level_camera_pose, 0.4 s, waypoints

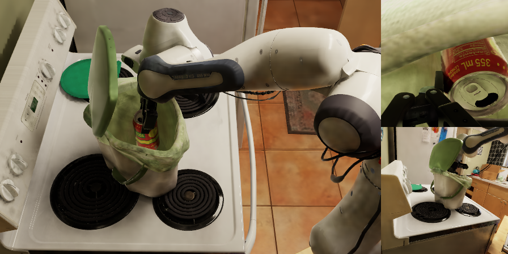R -125 916 811, -22 98 -3, 14 0 -99, 65. Camera 1054, 0 76 65, 100 0 0
R469729453478598497514500401065

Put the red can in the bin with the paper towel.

R466734453478597496517500401065
